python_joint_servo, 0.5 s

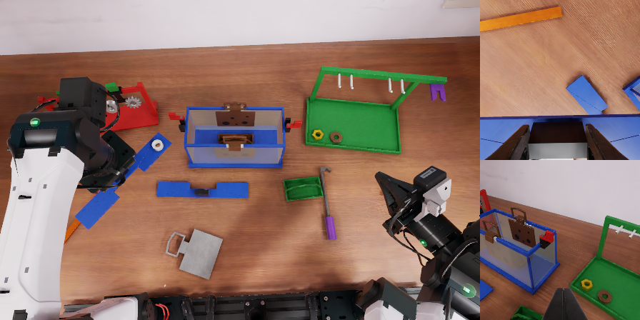R joints -39 33 29 -25 -65 -27, 231 -237 253, 85 48 -20, 50 -87 1, 0. L joints 0 86 83 -78 -6 -46, 284 274 203, 13 11 -99, 74 -67 3, 36. Camera 72 27 797, 35 -1 -94, -4 -100 0
right.servo_j([-0.675, 0.568, 0.509, -0.437, -1.143, -0.475])
right.gripper.move(0.000)
left.servo_j([-0.003, 1.508, 1.441, -1.369, -0.111, -0.805])
left.gripper.move(0.036)

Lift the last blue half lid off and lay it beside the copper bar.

left.servo_j([0.069, 1.577, 1.296, -1.165, -0.114, -0.831])
left.gripper.move(0.000)
